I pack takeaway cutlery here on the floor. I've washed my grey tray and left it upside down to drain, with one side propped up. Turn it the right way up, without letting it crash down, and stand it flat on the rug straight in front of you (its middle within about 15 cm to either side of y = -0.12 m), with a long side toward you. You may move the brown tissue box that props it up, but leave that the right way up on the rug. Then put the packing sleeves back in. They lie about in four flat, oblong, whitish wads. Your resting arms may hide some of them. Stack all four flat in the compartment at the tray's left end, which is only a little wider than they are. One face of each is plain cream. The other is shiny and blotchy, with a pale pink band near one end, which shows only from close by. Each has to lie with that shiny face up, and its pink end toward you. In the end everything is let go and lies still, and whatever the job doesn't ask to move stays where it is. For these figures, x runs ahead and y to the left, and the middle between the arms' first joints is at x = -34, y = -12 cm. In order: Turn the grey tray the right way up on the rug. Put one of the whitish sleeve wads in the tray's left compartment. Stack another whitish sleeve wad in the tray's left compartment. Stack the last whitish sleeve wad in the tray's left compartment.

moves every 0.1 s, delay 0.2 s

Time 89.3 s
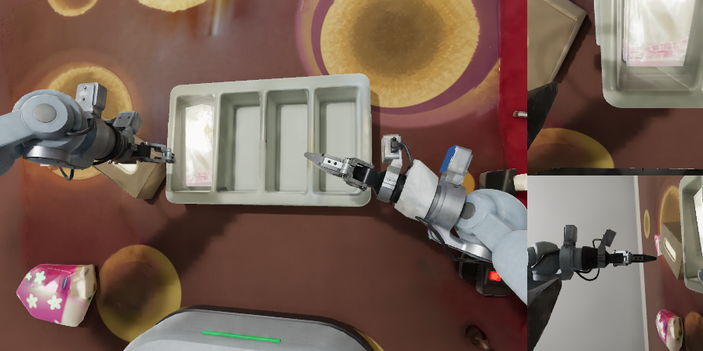C576 R484652272406506535506600499101e580578194 L397681274500600493600500499101e335557236

done
